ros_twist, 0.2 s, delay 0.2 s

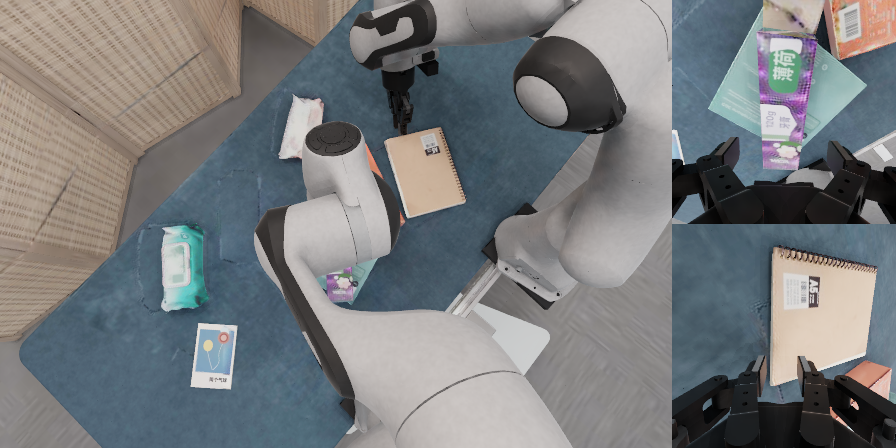R 422 -248 48, -50 29 -82, -71 41 58, 30. L 294 102 202, -24 21 -95, -66 -75 0, 80. Camera 232 166 956, 13 -13 -98, -71 -70 -1

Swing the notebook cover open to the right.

right_twist: {linear: {x: -0.023, y: 0.015, z: -0.027}, angular: {x: 0.00, y: 0.00, z: 0.00}}
right_gripper: {position: 0.030}
left_twist: {linear: {x: 0.000, y: 0.000, z: 0.000}, angular: {x: 0.00, y: 0.00, z: 0.00}}
left_gripper: {position: 0.080}
